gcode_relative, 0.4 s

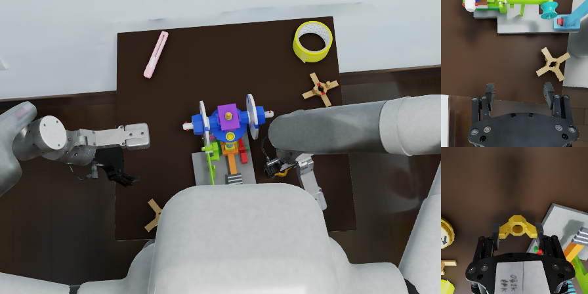R 313 -127 79, -1 1 -100, -41 91 1, 47. L 308 201 193, 7 -49 -87, -99 -13 -1, 67. Camera 10 23 1291, 28 -1 -96, -3 -100 0

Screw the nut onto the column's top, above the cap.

T1 G91 G1 X8.1 Y11.4 Z58.8 A-0.4 B-0.1 C15.6 S33.6
T2 G91 G1 X0.0 Y0.0 Z0.0 A0.0 B0.0 C0.0 S68.1
